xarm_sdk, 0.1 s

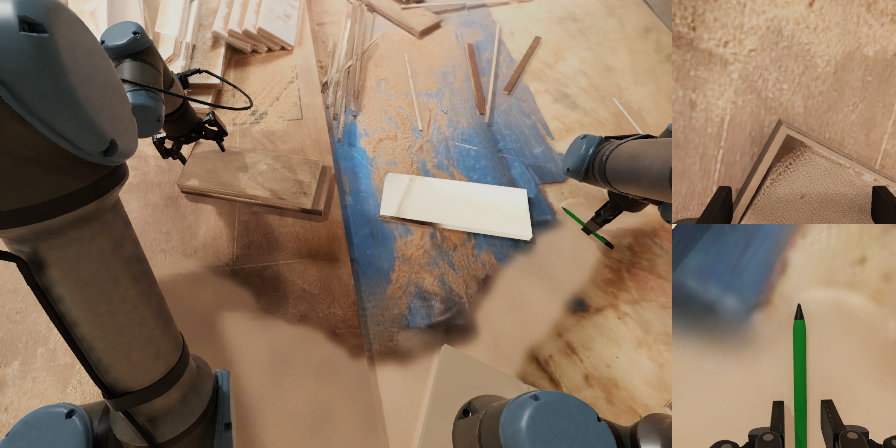R 422 -636 2, 0 -3 -100, 57 -82 3, 27. L 603 253 30, 5 -18 -98, 30 -93 19, 88. Camera -3 -1 743, 51 -6 -86, -4 -100 4
right.set_servo_cartesian([421.6, -636.2, 2.3, 178.5, 0.8, 35.0])
right.set_gripper_position(262)
left.set_servo_cartesian([602.6, 253.3, 29.7, 169.1, 0.3, 17.9])
left.set_gripper_position(850)

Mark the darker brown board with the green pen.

right.set_servo_cartesian([420.0, -636.2, -1.7, 178.6, 0.9, 35.1])
right.set_gripper_position(259)
left.set_servo_cartesian([601.5, 254.3, 27.8, 169.1, 0.5, 18.0])
